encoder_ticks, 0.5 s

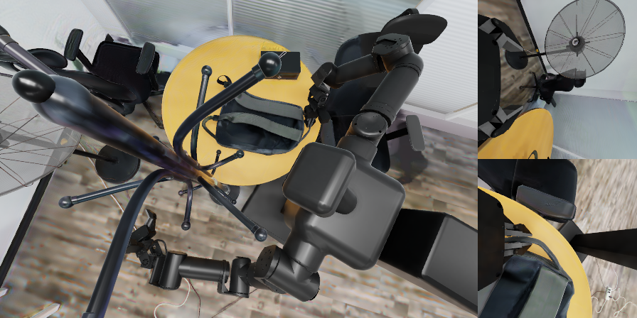R joints 110 -84 -55 -101 25 -38 37, 87 -422 82, -28 30 -91, 73 68 0, 13. L joints -7 27 21 -89 12 25 -46, 561 434 263, 88 -38 -28, -39 -92 1, 107. Camera 231 120 1115, 9 -15 -98, -85 -52 0
3301,1095,1421,904,2327,1616,2472,13,1969,2358,2282,1032,2189,2337,1530,107

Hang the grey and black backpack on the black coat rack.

3270,1087,1336,871,2196,1680,2684,0,1969,2358,2282,1032,2189,2337,1530,107
